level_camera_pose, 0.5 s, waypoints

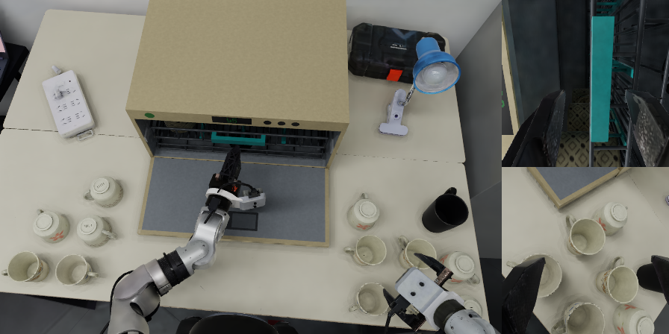R 275 762 117, -30 71 64, 64 -35 68, 82. L -30 819 383, 32 3 95, -1 100 -3, 45. Camera 958, 0 92 40, 100 0 0
R569691279470571564564465568082 L492705346532503595499600497045

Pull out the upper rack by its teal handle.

L493706353531504595499600496044
